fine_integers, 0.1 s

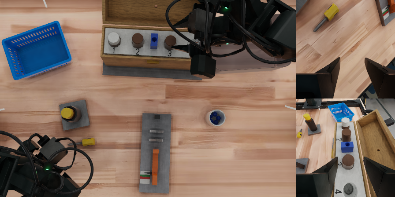R 214 -65 161, 9 76 -64, 99 -10 1, 44. L -103 202 85, -21 -37 -91, -55 -73 42, 43. Camera 2 1 858, 11 0 -99, 0 -100 0
21377,-6474,16077,-18002,-16294,-8541,4413,-10320,20160,8462,25785,-8446,-1197,4286

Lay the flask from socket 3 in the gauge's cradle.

21131,-6630,15779,-17603,-16659,-8178,4438,-10312,20139,8454,25794,-8443,-1181,4360
